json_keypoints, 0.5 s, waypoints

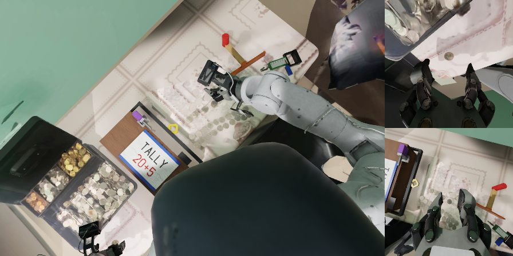R 440 -124 191, 50 50 -71, 71 -71 0, 36. L 23 378 50, 7 0 -100, 1 -100 0, 80. Camera 190 20 1054, 15 -5 -99, -32 -95 0
{"right": {"points": [379.8, -183.7, 276.0, 420.2, -104.2, 191.0, 459.7, -143.9, 191.1]}, "left": {"points": [15.1, 378.0, 169.7, 23.5, 327.7, 50.2, 23.0, 427.4, 49.7]}}

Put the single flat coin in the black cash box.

{"right": {"points": [379.9, -183.7, 276.0, 420.2, -104.0, 191.0, 459.8, -143.9, 191.0]}, "left": {"points": [14.1, 379.9, 129.4, 22.6, 329.4, 10.0, 22.3, 429.2, 9.4]}}
